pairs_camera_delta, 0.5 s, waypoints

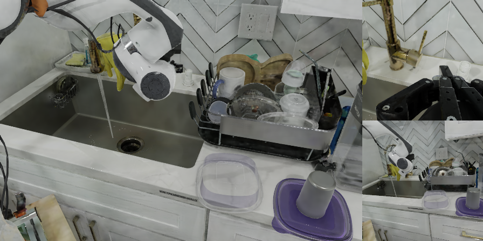R -56 -194 964, 1 -33 94, 100 2 0, 0. Camera 569, 0 -80 -60

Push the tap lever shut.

position x=+26 y=-61 z=+130 rotation rx=-0.9 ry=+3.1 rz=+1.4 grip=+1
